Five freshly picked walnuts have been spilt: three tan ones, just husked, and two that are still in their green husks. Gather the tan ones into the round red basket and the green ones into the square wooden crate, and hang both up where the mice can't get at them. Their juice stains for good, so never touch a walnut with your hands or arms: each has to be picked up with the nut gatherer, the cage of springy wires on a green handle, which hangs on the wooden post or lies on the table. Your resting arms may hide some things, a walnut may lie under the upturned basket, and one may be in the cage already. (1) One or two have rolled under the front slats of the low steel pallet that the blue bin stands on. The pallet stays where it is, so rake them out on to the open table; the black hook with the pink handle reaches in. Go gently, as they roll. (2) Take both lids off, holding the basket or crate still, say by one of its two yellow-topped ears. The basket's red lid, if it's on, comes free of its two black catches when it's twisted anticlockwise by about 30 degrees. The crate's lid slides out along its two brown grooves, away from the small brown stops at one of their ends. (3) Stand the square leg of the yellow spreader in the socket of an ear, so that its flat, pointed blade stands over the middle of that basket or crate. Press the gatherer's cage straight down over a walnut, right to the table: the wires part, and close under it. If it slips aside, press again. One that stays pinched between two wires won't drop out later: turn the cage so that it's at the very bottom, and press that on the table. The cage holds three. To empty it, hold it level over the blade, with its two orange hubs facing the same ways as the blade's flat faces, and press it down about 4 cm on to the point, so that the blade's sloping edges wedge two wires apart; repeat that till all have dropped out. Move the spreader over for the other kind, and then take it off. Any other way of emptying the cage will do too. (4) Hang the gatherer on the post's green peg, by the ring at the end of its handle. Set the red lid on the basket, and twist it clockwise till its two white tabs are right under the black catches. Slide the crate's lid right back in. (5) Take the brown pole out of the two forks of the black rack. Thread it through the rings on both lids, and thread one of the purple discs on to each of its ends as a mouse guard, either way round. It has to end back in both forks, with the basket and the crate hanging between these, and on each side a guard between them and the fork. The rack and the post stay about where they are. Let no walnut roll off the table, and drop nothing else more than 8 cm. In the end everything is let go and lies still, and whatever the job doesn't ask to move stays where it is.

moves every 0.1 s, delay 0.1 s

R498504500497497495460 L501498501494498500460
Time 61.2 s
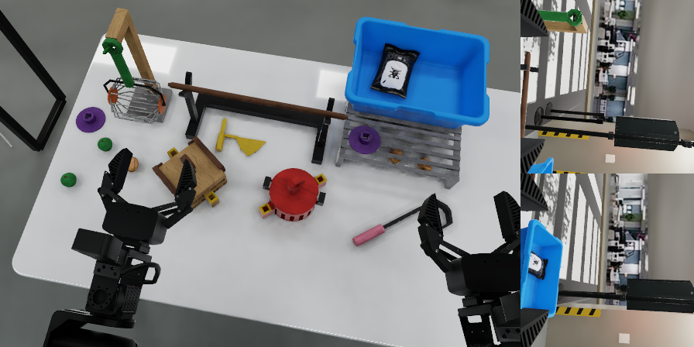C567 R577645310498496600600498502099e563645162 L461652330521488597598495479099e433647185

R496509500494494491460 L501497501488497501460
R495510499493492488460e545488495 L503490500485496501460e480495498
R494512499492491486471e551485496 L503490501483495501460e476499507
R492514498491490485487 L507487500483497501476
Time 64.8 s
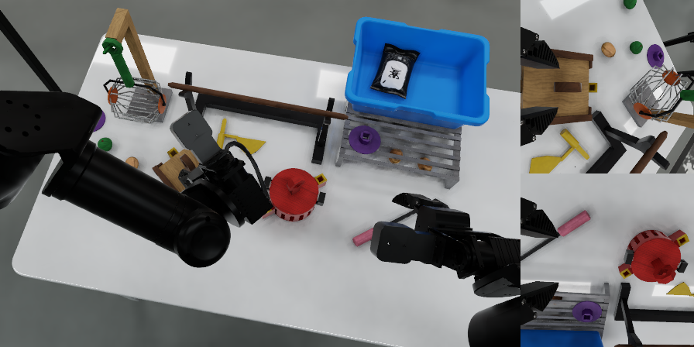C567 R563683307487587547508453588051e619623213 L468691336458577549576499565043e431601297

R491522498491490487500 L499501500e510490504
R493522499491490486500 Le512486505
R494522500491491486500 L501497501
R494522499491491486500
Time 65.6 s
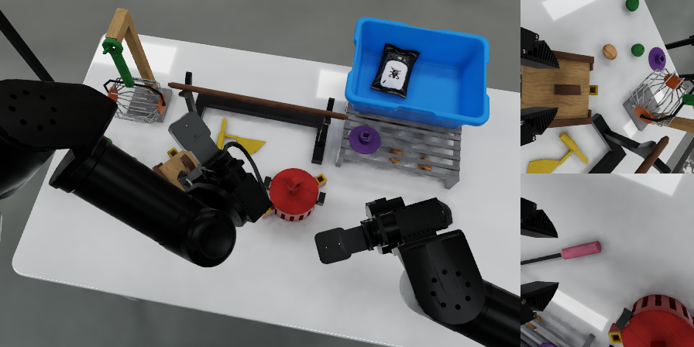C567 R558700306514596523469482593051e608628234 L469691336459577549576499565043e435597298

R498513500495494491500
R498508501497496495500 L498501499
R499506501498497496500 L498500500
R499506500497497495500e494495515 Le509491502
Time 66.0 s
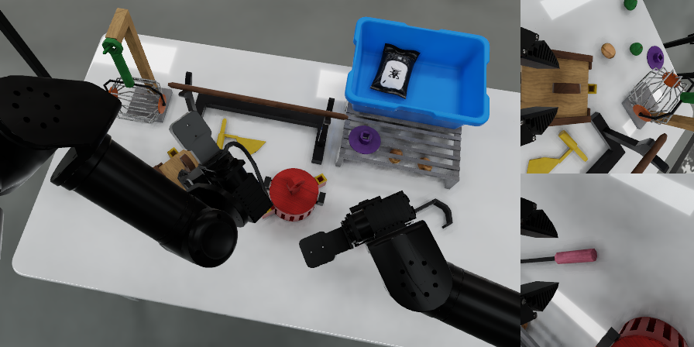C567 R557704306522596519462491592051e604629240 L468691336458577549575499566043e437595299

R498507499497497495500e493494517 Le509491502
R499506501498497494500 L501498501
R498508499497497495500
R498507500497497496500 L498501499
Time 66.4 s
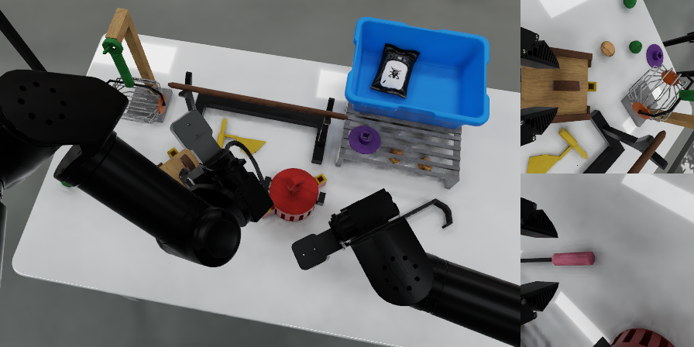C567 R556707306528595516457497590051e601628244 L468691336459576549576499565043e438594299

R500503500498498497500
Re499496506
Re500496504
hold
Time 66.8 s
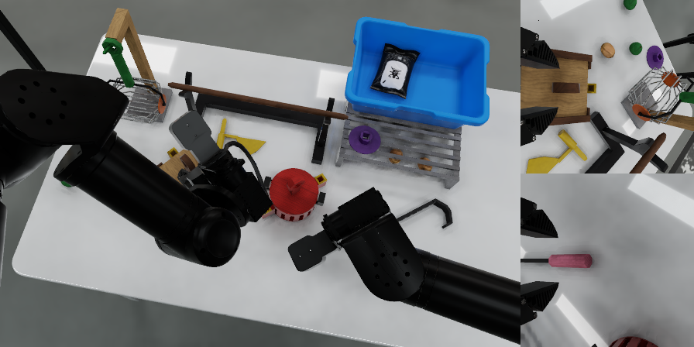C567 R557708306530594515456500590051e600628246 L468691336458577549576499566043e438594299

hold
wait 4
R503511502 L496509505
R507522504 L491517511
R511528502 L486522513
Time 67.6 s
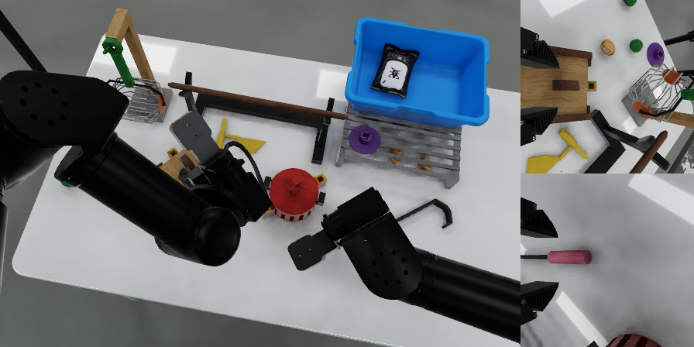C567 R557712307530594516455499589051e599628246 L467694338459577549576499565043e438595299

R510526502 L487520512
R507517501 L491513507
R505513500 L493510506
R505513501 L494511507500500501500
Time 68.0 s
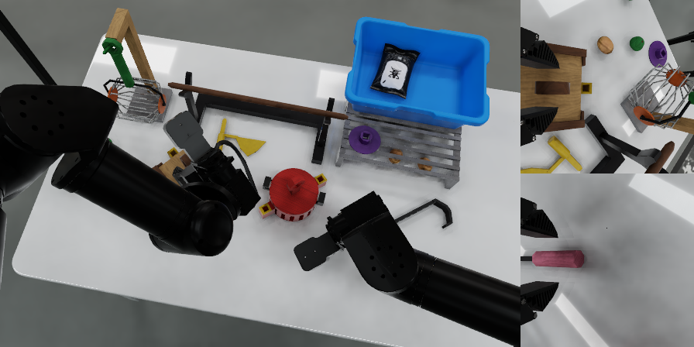C567 R560719308530594516455499589051e598630245 L464700341459577549576499565043e435599298

R504509500 L494507504
R502504499500500500460 L497503501500500500463
R500501500500500500460 L499501501500500500463
R501501499500500500467 L499501500499500500472
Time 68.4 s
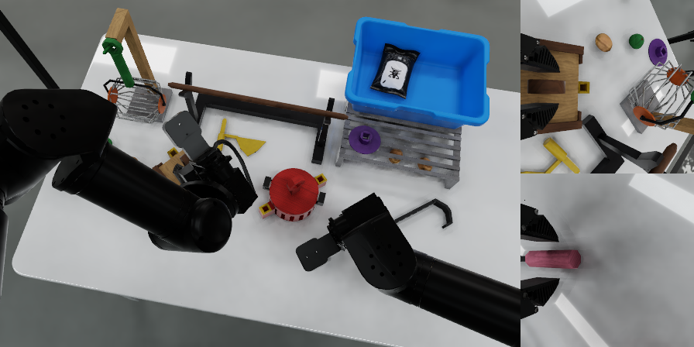C567 R561722308530594516455500589024e598631245 L462702342458576550576499565016e435600298

R501500499500500500485 L499501500499500500490
R501500500500500500490 L499501500500500500492
R501500500500501500490 L499501500500500500492
R501500500500501500490 L499501499500500500492
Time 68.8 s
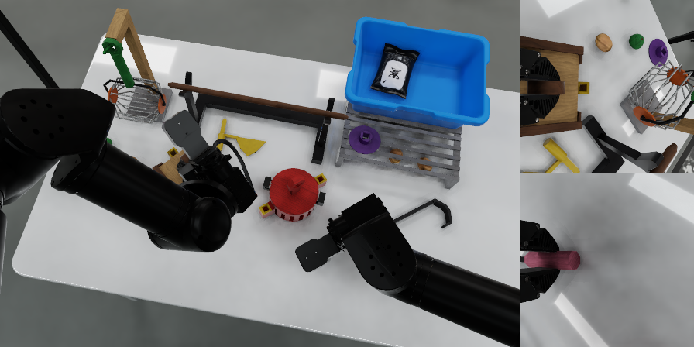C567 R561722308530594515456499590020e598631245 L462702342458576549576500565014e435600298

R501494500 L500494500
R501488500 L500488500
R500490502 L500487501
R500496502 L499489501
Re500495505 L499491501
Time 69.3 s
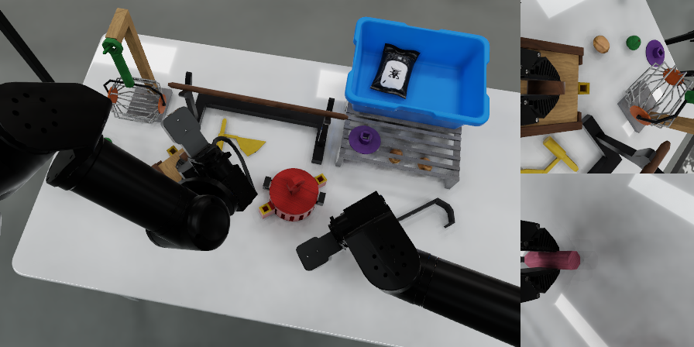C567 R561719308530594515456500590020e599630245 L462698342458577549576500565014e434598298

Re500495505 L500491502
R501498502 L500493502
L499496501
L499498500
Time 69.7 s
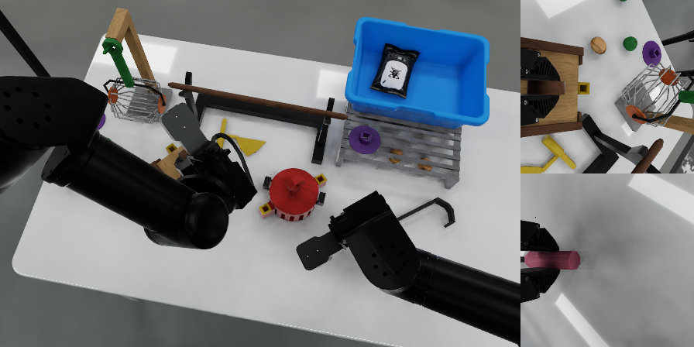C567 R561719308530594515456499590020e599629246 L462696342458576549576500565014e434596298

L500498501
L500498501
L500498501
hold
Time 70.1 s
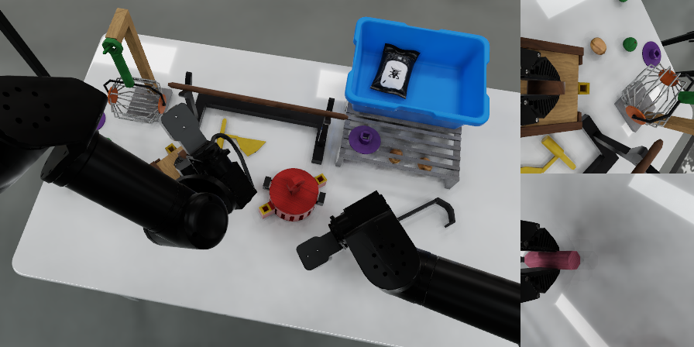C567 R561719308530594515456500590020e599628246 L462696342458576549576500565014e433595298

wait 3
R496501496500493500490 L500499496500506500490
R492501493500487500490 L500498491500512500490
R489501490500483499490 L498498485499516501490
R488501490500481500490 L499497483499519501490
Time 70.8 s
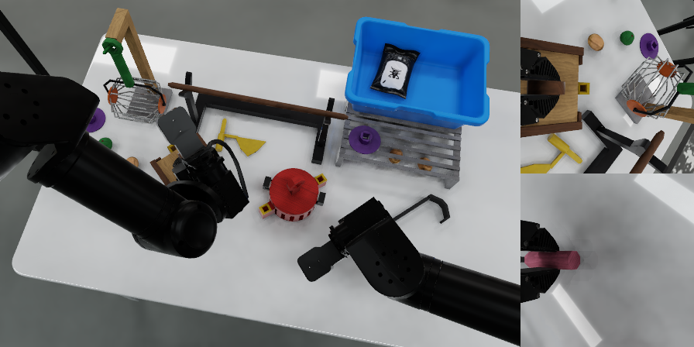C567 R558719306528594520442499582020e602627245 L462695339466576555585499553014e430592298

R487502488499480500490 L498497483499519501490
R489501488500481499490 L497498483499519501490
R487501489500481500490 L498498483499519500490
R488502488500480500490 L497497483499519500490e480486495
